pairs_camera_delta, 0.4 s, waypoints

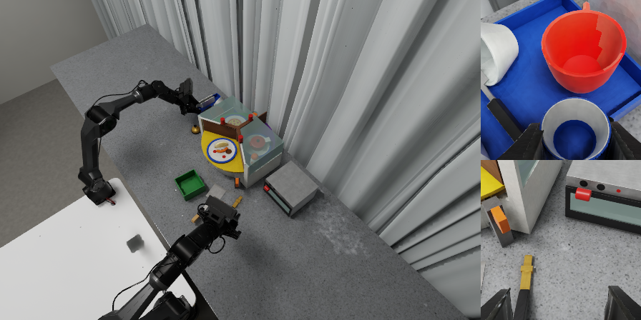R -33 169 910, 43 -25 86, 84 46 -29, 49. L -196 -241 1315, 75 30 59, 8 84 -54, 33. Camera 1065, 0 -54 -84

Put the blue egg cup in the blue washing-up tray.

R: position x=+0 y=+0 z=+0 grip=+1 | L: position x=+16 y=-14 z=+2 rotation rx=-0.4 ry=+5.3 rz=-2.8 grip=-6
